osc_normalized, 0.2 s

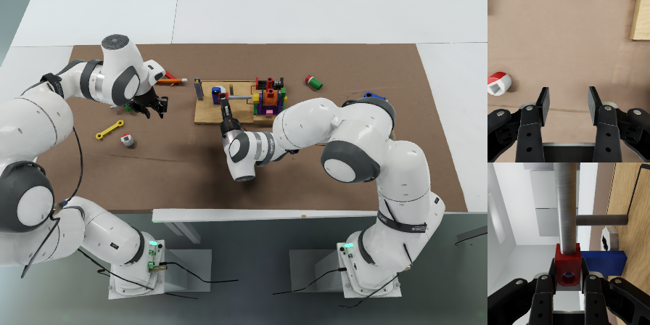R 533 104 95, 97 25 0, 0 1 -100, 27. L 431 342 141, 1 -1 -100, -1 -100 1, 45. Camera -179 1 1049, 42 2 -91, 0 -100 -2

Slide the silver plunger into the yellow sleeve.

[0.001, -0.003, -0.002, 0.000, 0.000, 0.000, 1.00, 0.000, 0.000, 0.000, 0.000, 0.000, 0.000, -0.01]
